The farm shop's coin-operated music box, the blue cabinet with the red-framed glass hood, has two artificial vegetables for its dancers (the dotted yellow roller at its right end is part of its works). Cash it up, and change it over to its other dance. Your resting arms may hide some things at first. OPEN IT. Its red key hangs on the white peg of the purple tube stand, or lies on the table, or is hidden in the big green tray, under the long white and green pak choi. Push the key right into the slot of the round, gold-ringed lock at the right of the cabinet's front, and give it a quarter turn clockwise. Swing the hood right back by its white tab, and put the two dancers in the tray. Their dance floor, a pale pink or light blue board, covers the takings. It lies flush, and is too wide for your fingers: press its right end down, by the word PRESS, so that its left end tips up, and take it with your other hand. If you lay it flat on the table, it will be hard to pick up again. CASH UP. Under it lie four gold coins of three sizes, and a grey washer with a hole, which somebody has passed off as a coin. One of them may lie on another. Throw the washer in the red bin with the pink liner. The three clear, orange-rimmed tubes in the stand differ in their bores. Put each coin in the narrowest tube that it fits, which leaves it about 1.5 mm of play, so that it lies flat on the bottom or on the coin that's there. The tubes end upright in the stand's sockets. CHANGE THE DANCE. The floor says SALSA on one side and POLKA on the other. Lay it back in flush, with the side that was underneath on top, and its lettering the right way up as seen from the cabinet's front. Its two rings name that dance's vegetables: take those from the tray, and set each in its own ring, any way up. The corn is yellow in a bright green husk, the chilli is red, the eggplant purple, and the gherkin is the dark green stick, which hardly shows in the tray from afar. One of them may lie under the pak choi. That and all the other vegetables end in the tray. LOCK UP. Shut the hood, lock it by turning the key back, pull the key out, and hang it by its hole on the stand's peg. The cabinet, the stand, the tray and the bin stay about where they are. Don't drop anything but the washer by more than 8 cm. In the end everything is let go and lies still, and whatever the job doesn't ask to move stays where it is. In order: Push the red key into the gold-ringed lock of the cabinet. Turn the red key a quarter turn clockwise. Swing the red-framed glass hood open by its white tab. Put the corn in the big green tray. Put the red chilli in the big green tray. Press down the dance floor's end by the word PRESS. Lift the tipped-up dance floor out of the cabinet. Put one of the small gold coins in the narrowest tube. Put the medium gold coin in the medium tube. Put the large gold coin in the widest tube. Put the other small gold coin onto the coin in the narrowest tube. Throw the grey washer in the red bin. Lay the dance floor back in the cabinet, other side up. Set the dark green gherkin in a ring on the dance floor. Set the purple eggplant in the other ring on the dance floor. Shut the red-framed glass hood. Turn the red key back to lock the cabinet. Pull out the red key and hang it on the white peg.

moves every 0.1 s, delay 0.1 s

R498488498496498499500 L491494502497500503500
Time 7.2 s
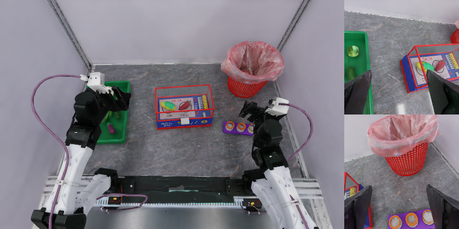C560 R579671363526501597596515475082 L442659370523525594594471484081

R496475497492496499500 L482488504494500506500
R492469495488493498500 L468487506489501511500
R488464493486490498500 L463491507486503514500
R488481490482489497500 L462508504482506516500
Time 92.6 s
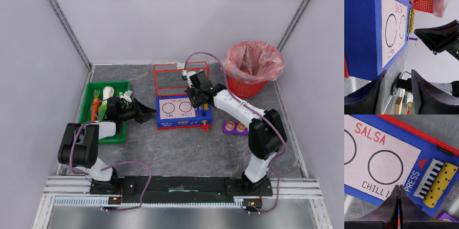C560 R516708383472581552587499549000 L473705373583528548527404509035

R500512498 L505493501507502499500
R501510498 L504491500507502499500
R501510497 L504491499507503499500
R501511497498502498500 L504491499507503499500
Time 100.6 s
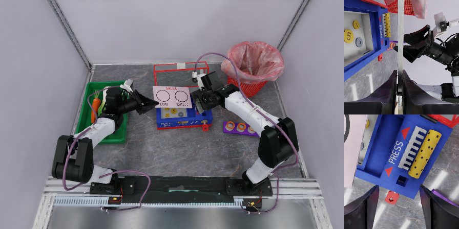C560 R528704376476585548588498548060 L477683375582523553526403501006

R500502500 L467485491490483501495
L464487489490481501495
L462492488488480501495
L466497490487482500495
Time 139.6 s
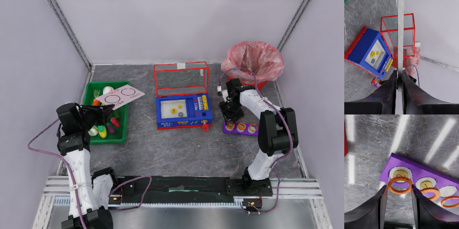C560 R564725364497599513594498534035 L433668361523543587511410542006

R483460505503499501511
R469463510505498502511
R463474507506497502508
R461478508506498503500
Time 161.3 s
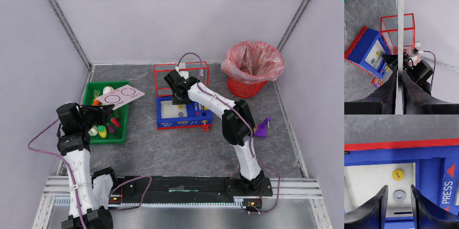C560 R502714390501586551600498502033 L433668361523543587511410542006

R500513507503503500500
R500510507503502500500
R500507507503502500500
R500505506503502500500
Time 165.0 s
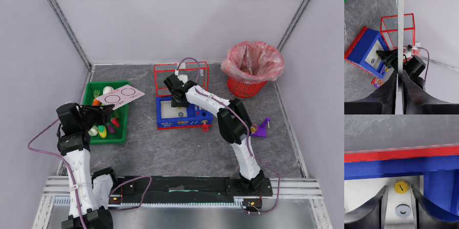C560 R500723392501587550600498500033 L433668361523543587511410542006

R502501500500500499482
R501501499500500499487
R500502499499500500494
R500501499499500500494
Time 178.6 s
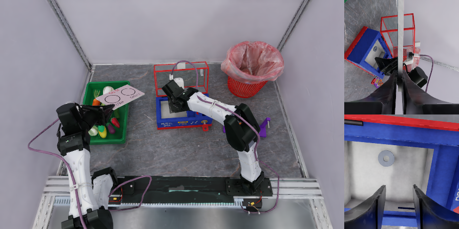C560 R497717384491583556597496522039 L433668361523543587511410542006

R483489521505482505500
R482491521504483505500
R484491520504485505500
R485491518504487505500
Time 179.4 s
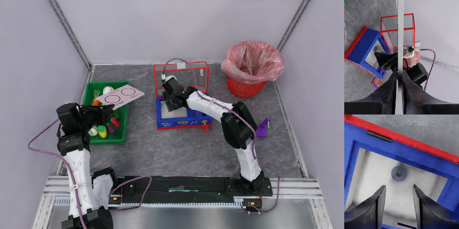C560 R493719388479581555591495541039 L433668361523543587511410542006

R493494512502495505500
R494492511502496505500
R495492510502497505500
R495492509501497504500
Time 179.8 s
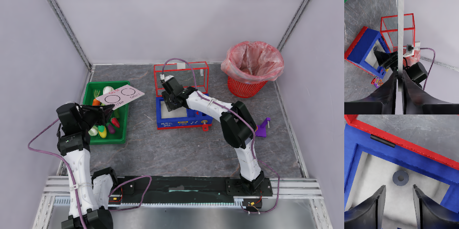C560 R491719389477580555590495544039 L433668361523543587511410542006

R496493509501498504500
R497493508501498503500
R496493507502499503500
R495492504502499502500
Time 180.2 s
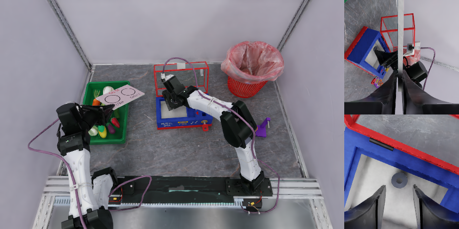C560 R492719391474580555589497545039 L433668361523543587511410542006

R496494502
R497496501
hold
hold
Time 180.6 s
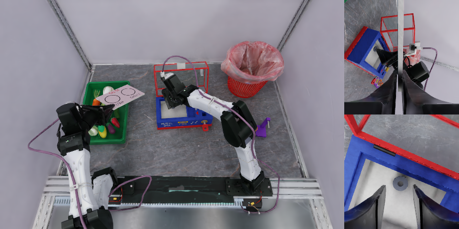C560 R490717392473578556589498546039 L433668361523543587511410542006

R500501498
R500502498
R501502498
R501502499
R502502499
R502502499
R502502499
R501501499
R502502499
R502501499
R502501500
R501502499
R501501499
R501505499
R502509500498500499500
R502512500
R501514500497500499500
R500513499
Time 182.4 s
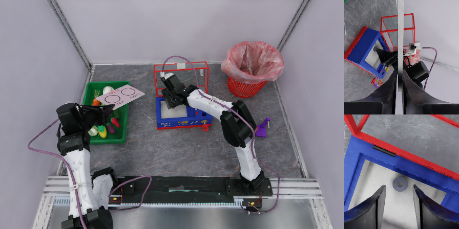C560 R491718392473579556589498546039 L433668361523543587511410542006

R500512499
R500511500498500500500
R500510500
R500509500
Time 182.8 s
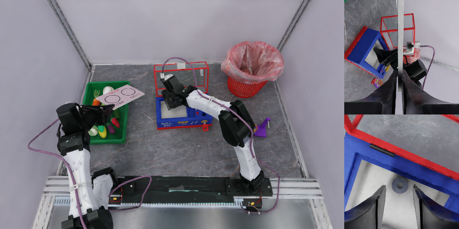C560 R491721391474580555589497546039 L433668361523543587511410542006

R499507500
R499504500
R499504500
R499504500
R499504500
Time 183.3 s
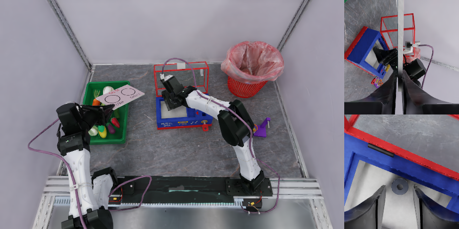C560 R491722391475580554589497546039 L433668361523543587511410542006

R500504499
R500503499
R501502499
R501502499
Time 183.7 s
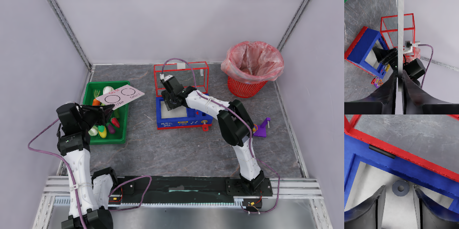C560 R490722392474580554589498546039 L433668361523543587511410542006

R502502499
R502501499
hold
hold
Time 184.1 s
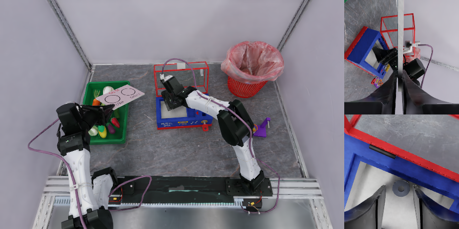C560 R490723392474580554589498546039 L433668361523543587511410542006

R502501499
R502501499
R502501499
R502501499
R502501499
R502501499
R501501499
R502501499
R502501499
R501500499
R501500499499500499480
R501500499499500499480
R501500498499499499485
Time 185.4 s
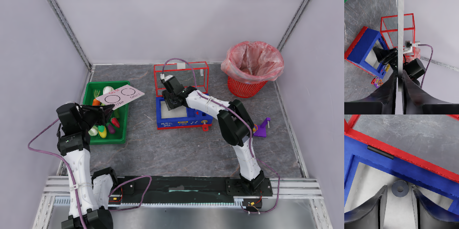C560 R491723392474580554589498545026 L433668361523543587511410542006

R499500497499499499494
R499500497499499499494
R499500497499499499494
R499479497499499499504
R499457497
R499440498
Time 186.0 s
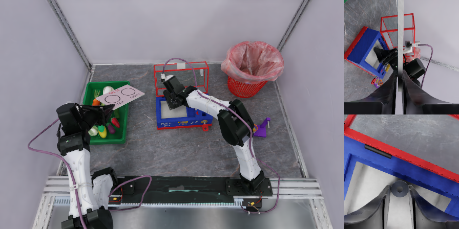C560 R492722390476583551589497546026 L433668361523543587511410542006

R496425505503500502500
R510428511506502504500
R526436513507505504500
R546443517508508503500
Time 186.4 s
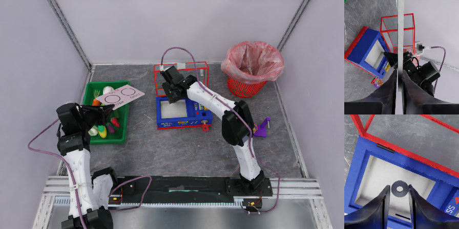C560 R494708391477583550589497545026 L433668361523543587511410542006

R557436525511510504500
R541443521512507505500
R540441519513505504500
R540443518512504503500
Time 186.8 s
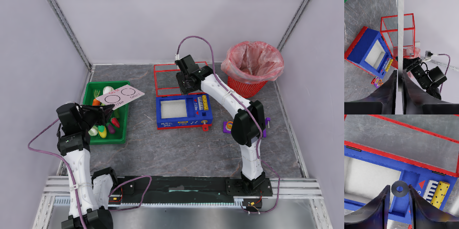C560 R509698397482581555594497534026 L433668361523543587511410542006

R548442520512506502500
R557435525514508503500
R541438522515505504500
R533439520516503504500
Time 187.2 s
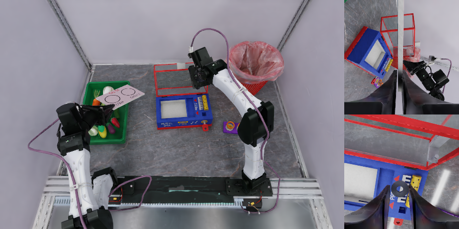C560 R524692402488581557596496526026 L433668361523543587511410542006

R528445517516502503500
R532448519516503503500
R527452518515503503500
R533451520516504503500
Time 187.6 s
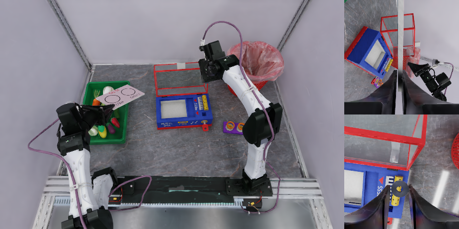C560 R536686406491579561598496520026 L433668361523543587511410542006

R533451521517504503500
R537450522518504503500
R530451520518503503500
R530452522519503503500
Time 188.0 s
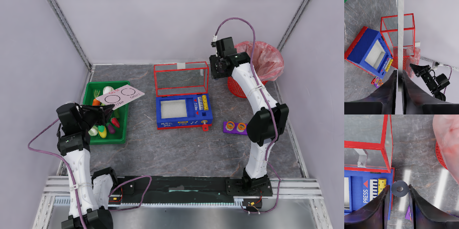C560 R547684409496578563599496512026 L433668361523543587511410542006

R530454523519503502500
R536455526519504502500
R531458523518503501500
R533458523519503501500
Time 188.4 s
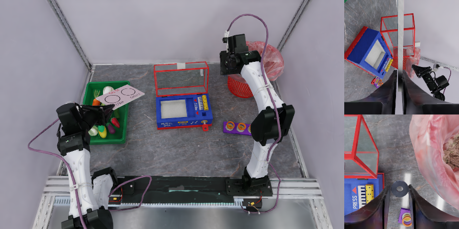C560 R558682413499575566600496506026 L433668361523543587511410542006

R532457525519503500500
R537457526520504500500
R531459523518503500500
R533461525518504500500
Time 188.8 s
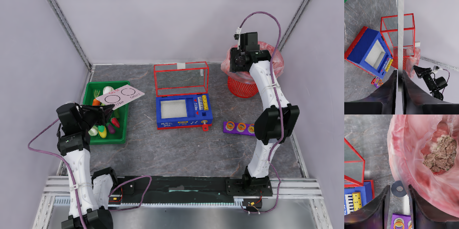C560 R569680417503572570600497499026 L433668361523543587511410542006

R530463525518503500500
R531464527518503499500
R531466527518503498500
R521468525516501498500
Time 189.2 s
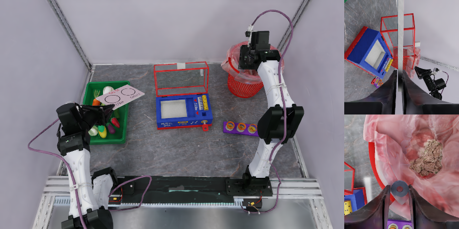C560 R578678419507569572600498493026 L433668361523543587511410542006

R516471524515500498500
R513474524514500498500
R514475523514500498500
R514474523514500498500
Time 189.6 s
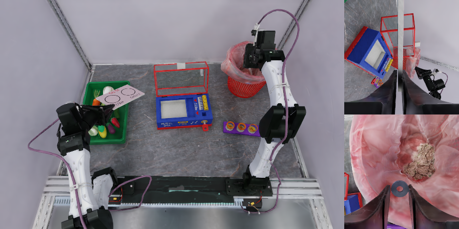C560 R582678421508567574600498491026 L433668361523543587511410542006

R513473522514500498500
R512474521514500497500
R512475521514500497500
R512475521513500497500
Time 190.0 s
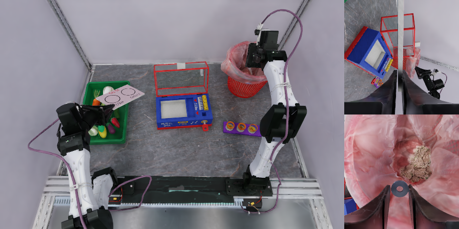C560 R585678423509566575599499489026 L433668361523543587511410542006

R510477519512500497500
R507478518511499497500
R505476517512499497500
R504474517512499497500
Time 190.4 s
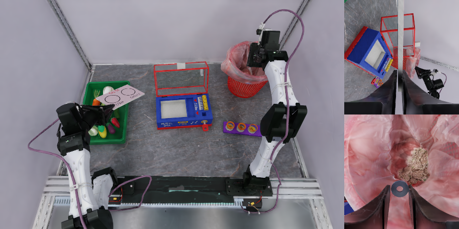C560 R587679423510565575599499488026 L433668361523543587511410542006

R504474517512499497500
R504475516512499497500
R504476515511499498500
R503479512509499498500
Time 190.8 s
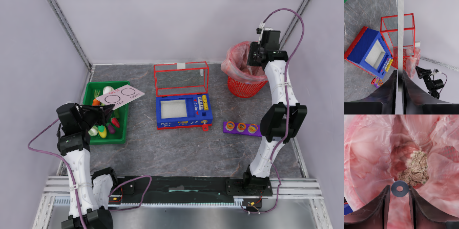C560 R587677426510562578599498489026 L433668361523543587511410542006

R503483509507499499500
R501491505504499499500
hold
R499502499
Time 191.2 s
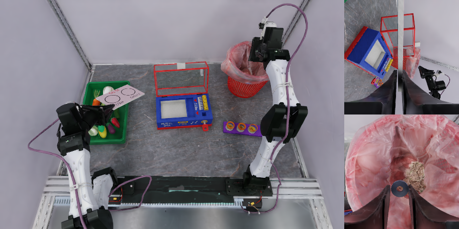C560 R588672428510556582599497490026 L433668361523543587511410542006

R499503498
R499503498
R499503498
R499503498
R499503498
R499503498
R499503498
R499503498
R499503498
R499503498
R500503498
R500503499
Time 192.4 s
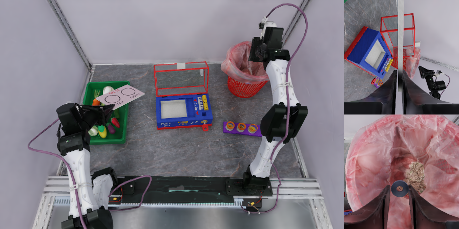C560 R588672428510556582599497490026 L433668361523543587511410542006

R500502499
R500502499
R500502499500501501515
R500501499500500501515
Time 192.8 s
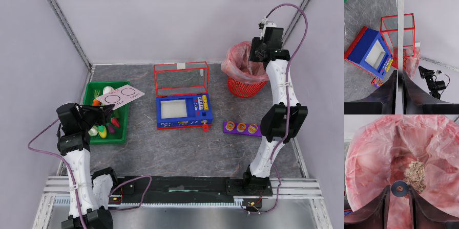C560 R588672428510557582599497490028 L433668361523543587511410542006

R500501500500500501512
R500500500
R494487494500500503510
R489474489500499506510
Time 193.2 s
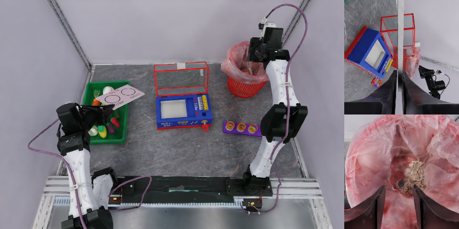C560 R588672428509557582599497490043 L433668361523543587511410542006

R486466486500499507507
R478450479503498511500 L512486502502500497495
R472445473503498515500 L524472505504500494495
R469450465502497517500 L533466507506500491495
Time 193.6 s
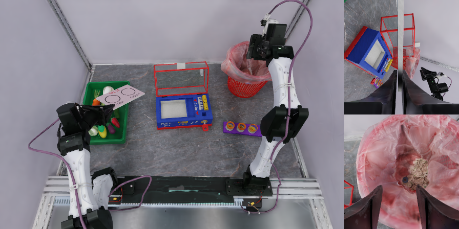C560 R584665424504559581599505491050 L436668361526543586510410542006

R466447461503497518500 L533461509509497491495
R464446459504497518500 L527464512510493490495
R470453469505497514500 L515472511508492492495
R465451466505496517500 L521464514510491490495
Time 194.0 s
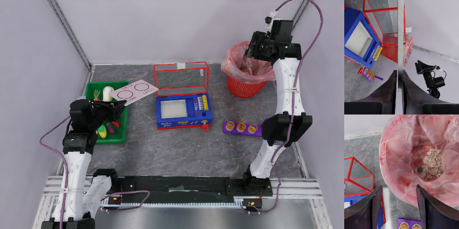C560 R577655415494559581598520493050 L450660361534536587504407538006

R460449460504496520500 L530456517512490487495
R453442451503495524500 L544446518514492485495
R461447460504496519500 L529453516512491487495
R460444457505496520500 L522452521512487486495
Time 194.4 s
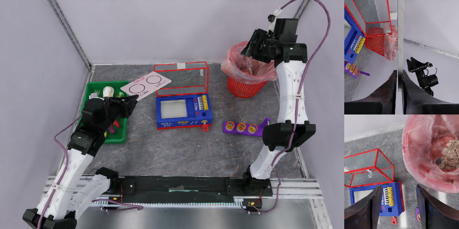C560 R568647407484557581594534495050 L463652362538528588496405532006

R464452460504496519500 L517456520512486486495
R463457460502496520500 L527453516513490485495
R464455460503496520500 L529452514514492484495
R472462468503497515500 L515460513511491487495
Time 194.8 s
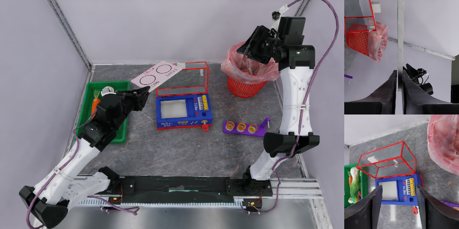C560 R558635396471551581586551498050 L475645368536518592484405525006

R473461468504497515500 L516461512511491487495
R472460467504496515500 L519460511511492487495
R469457464503496517500 L528458511512493485495
R474463469503496514500 L521465509510494488495
